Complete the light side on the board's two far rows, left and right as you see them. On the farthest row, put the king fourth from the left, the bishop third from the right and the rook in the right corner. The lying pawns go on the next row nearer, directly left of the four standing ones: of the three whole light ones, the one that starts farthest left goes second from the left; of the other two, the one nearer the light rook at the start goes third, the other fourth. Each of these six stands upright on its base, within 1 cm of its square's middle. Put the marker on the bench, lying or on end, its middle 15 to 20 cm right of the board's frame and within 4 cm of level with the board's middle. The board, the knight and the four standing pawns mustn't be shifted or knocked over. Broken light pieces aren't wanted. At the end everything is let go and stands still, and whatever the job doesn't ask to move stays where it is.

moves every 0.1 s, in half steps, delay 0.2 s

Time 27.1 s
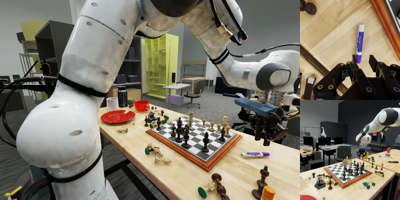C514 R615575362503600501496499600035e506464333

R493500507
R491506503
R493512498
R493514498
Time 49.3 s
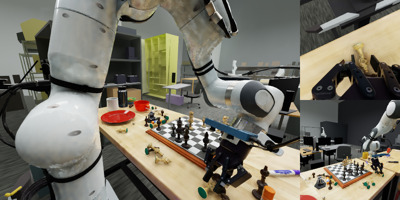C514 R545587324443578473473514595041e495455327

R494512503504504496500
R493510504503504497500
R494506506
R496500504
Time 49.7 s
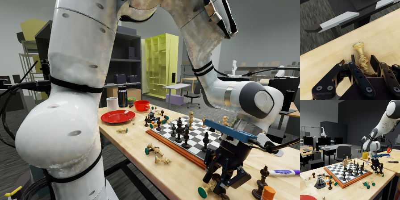C514 R545589324444578473474514595041e495455327

R500498503
R500496503
R500496503
R500496503
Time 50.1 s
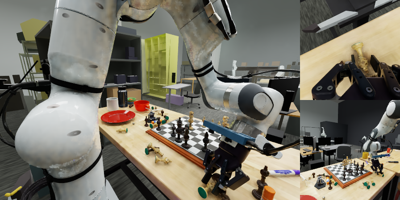C514 R544590324444579475475513596041e495455327

R499496501
R499496501
hold
R497498500501500501460
R499500499501500501460
R499500499501500501463
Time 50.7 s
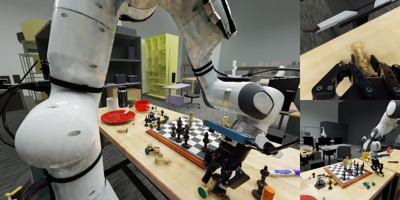C514 R544589324444579475475513596039e494455327

R499500499501500501473
R500500500501498501479
R500500500500498500479
R500500500500498500479
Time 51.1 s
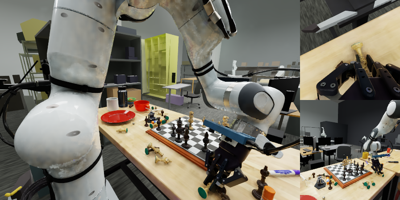C514 R544589324444579476475512596021e494454326

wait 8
R500488500
R500478500
R500454500
R499430501
R506398527493504490490
R516374551488508478490
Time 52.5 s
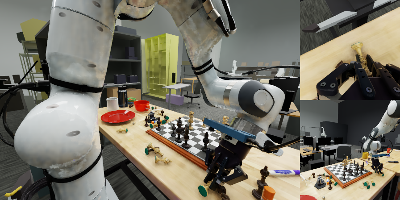C514 R544587325445580476475512596021e492453326

R522368573481514466490
R525372581477518458490
R523388580476520454490
R522404573474522453490
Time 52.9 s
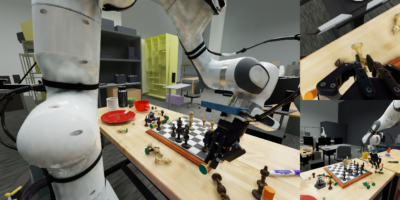C514 R547572333452585476481517597021e482449323

R521424568474524453490
R524440569476524451490
R526454571480524450490
R531462576483524447490
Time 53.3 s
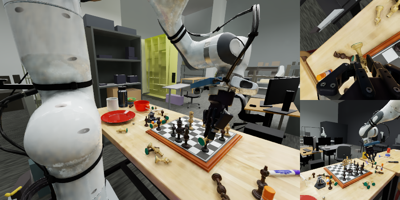C514 R550558344468590472494527596021e471445321

R532468577484524446490
R532472577486526444490
R532476577489526445490
R533480579492526445490
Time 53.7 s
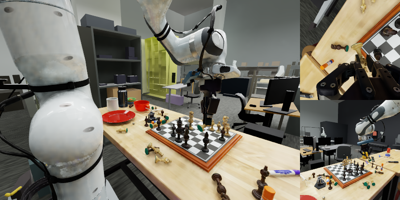C514 R553551356487594467513534593021e465444320

R533482579493524446490
R533484582494524445490
R535488583496524446490
R536492587499522446490
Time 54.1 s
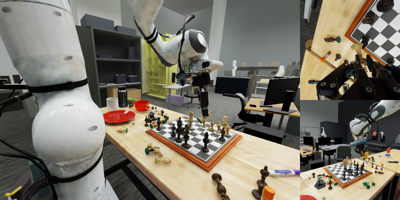C514 R557547370511592463535532588021e463444322

R540496592501522446490
R544500596501522446490
R547502602503522448490
R549504610504522446490
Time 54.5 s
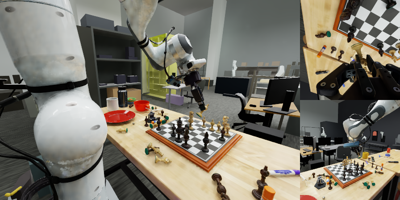C514 R560545381531586460551520583021e462444324

R543506586504516463490
R543508586505516465490
R546506589505516462490
R542502576504514466490
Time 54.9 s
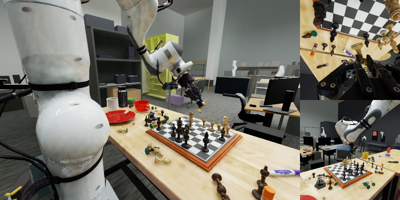C514 R563544392547578459560506580021e466446329

R539508585502514465490
R540512592504516463490
R540514589504516463490
R540530594505514465490
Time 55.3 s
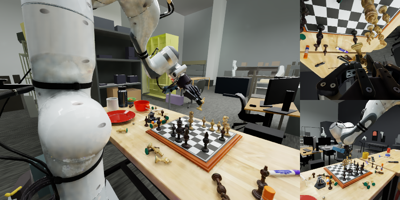C514 R567544403558570459564491576021e471448335

R540540589505512468490
R539544582502512470490
R536542573502510473490
R531532556501510480490
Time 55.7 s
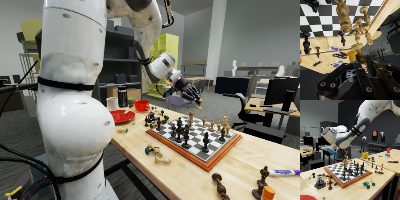C514 R570547414567562459565477572021e477452344

R529530545500508486490
R525528535500506492490
R525528529499504493490
R522526526497504494490
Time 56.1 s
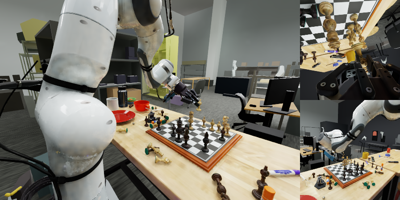C514 R571551420571557458565471570021e481457350

R521526525497504494490
R519524523497504494490
R519524523496504493490
R519524523496504493490
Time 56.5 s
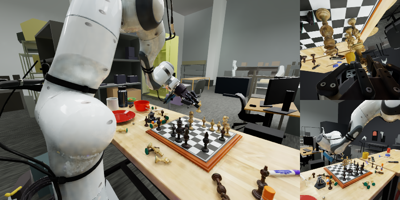C514 R572554423571557458565471570021e483459353

R518520519496504493490
R518516516497504494490
R518510513497504494490
R517506512497502494490
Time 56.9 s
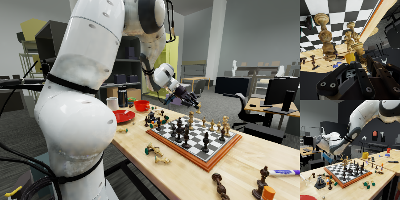C514 R573557424571557458565470570021e484461355

R515506510497502494490
R515506510497502494490
R511508509497502494490
R508508509
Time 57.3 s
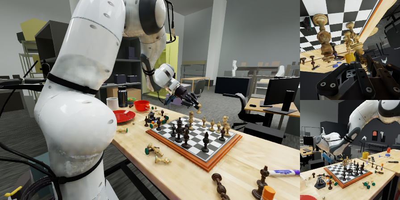C514 R574557425571556458565470570021e484461355

R506506506
hold
hold
R500494497
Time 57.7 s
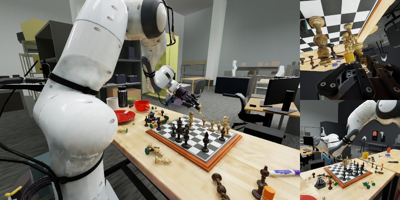C514 R575558426572554456565469569021e485463358

R497496497
R496496496
R496498496
R496498496
R496498496
R496498496
R496498496
R496514496
R497530497499500499490
R497546497
R499560501499502499490
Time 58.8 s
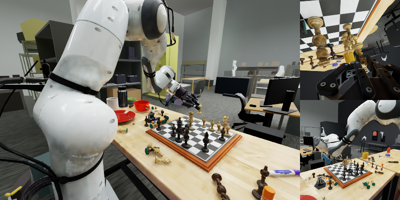C514 R575558426572554456565469569021e486464358

R501568504
R506570506
R507554507
R510548510
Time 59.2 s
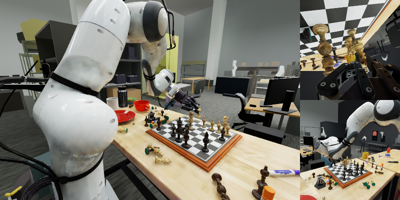C514 R574565425572553455566470569021e487466360

R510544513
R508542514
R509538516
R511538517e501522524
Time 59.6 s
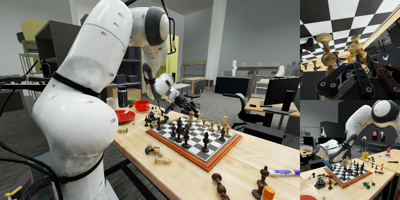C514 R574570424571552454566471569021e488468362

R511536517e498520524
R509536519
R505534517
R505532514
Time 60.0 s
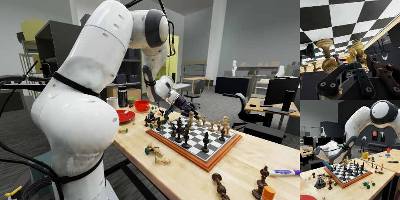C514 R574573424572552454565470569021e488469363

R510530513
R510528513
R510524513
R508522514
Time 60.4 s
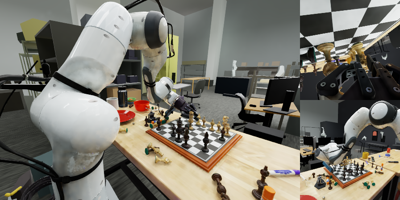C514 R574575424572551454565470570021e487470364

R507520516
R507520516
R507520516
R507518513
R504514510
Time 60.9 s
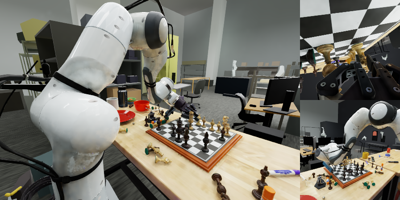C514 R574575424572552454565470570021e488470364

R500508506
R497504503
R496502498
R496502496
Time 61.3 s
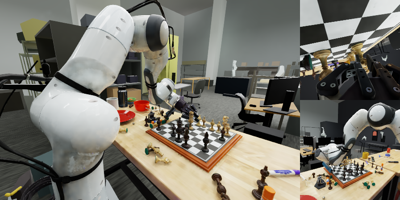C514 R576577426572553455565469569021e489472366

R496502496
R496502496
R496502496
R496502496
R496502496
R496502496
R496502496
R497502497499500501514
R497502497499500501512
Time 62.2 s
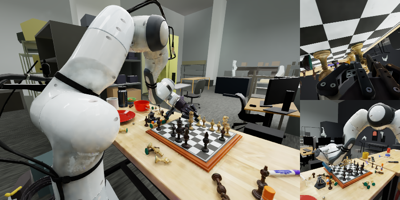C514 R576578426572553455566469569021e489472366

R497502497499500501512
R500498500499498499505
R503494500
R504492502
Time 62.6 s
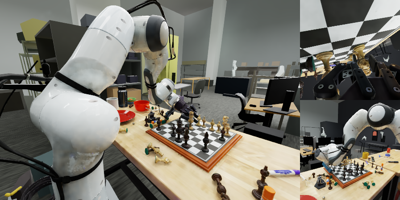C514 R575579426571554455567470568034e489472366

R504492502
R506492500
R506492500
R506492500
R504492502
R503492500
R501494499
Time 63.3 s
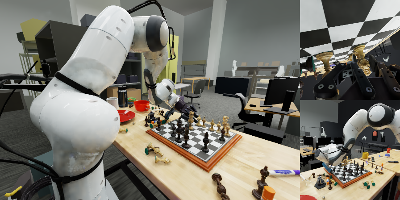C514 R575579426571554455566470568034e489472366

R500496500
R499496499
hold
hold
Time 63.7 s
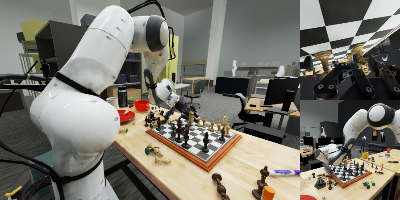C514 R575578426572553455565469569034e488472366

hold
hold
hold
hold
hold
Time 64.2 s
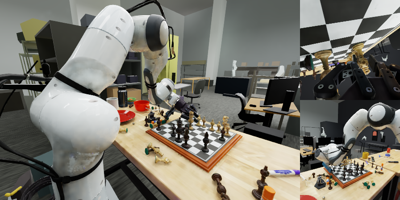C514 R575578426572553455565469569034e488472366

hold
R493490504
R487480510
R473460515
R461442517
R453406503
R447378484
R446362455498504510500
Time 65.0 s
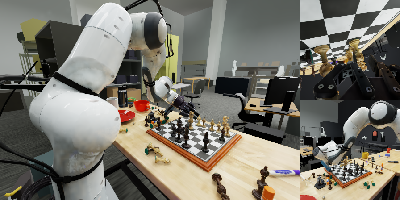C514 R573572429574552457564467570034e486469364

R447356432498502516500
R446384414502500531500
R446416405506498544500
R457456425506498538500
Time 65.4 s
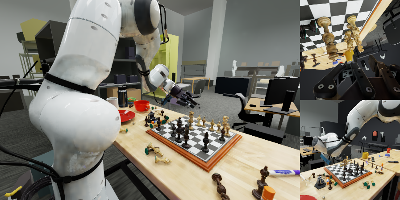C514 R567553426573553457564469570034e479460356

R462480431510494543500
R459496437510492548500
R455504435513490554500
R458498435515490557500
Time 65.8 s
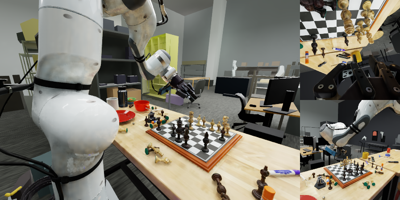C514 R562543414563566458569479570034e472450341

R459496437518488557500
R461496438518488557500
R461500441520486556500
R460502447523486556500
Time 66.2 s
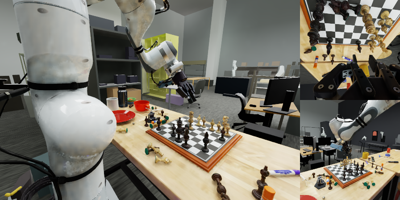C514 R557543405546581463570492571034e467447332

R462506451524484554500
R464504454524484554500
R466504455525484553505
R467504457525486553505
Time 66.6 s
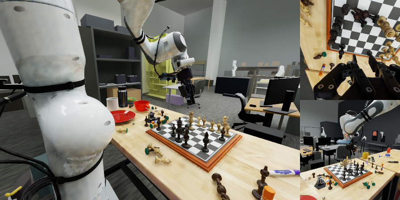C514 R551543395524593472566506575034e462444324

R464504454525486553500
R463502455525486553500
R463502455528486553500
R463500458528486553500
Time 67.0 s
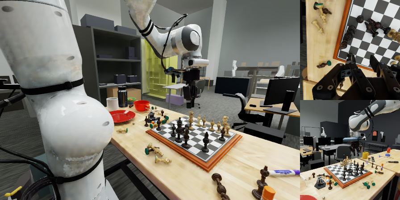C514 R546545386498599485557514581039e461444318

R466500458530486552500
R466502458530486552500
R467506460533486552500
R471510461533488552500
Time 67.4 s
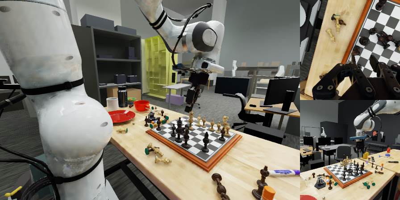C514 R541546378476597494549517585039e462444316

R476516460534488550500
R478518460534490550500
R481524460534490550500
R483528459535490549500
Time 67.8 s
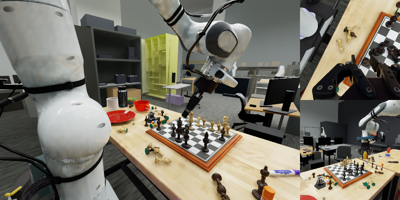C514 R534548368451587507538515591039e466444316

R486540459535492549500
R488550459537494548500
R502538476529496536500
R509550483519498526500
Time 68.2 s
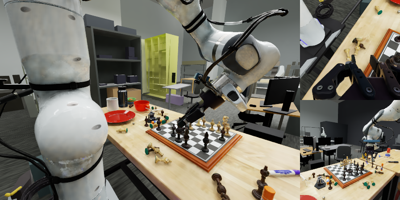C514 R528552360433573515531509595039e473445318

R512560489514498517500
R510566490512500513500
R512560492510502510500
R510558496508504506500
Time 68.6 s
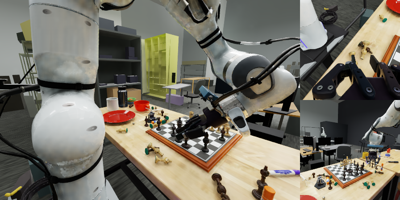C514 R524562353422560520527503596039e483449323

R508554500506504503500
R507548507506504500500
R507542510504506499500
R510536510504506499500
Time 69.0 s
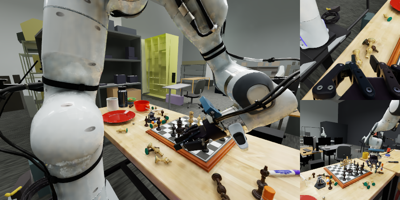C514 R522570350420556520526502597039e489452326

R511532512504506499500
R512528513504504499500
R512528513504504499500
R512528513504504499500
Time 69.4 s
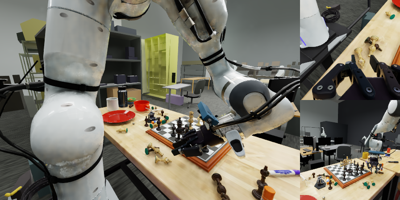C514 R521573349419556520526502597039e490452327

R514526515504506499500
R515520516504506499500
R518516516503506497500
R518512516503504497500
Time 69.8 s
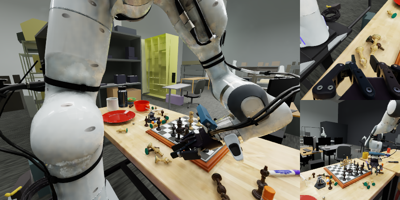C514 R519576349419555520526502597039e491453328

R519512515503504497500
R518510516504504499500
R518508513
R515506507
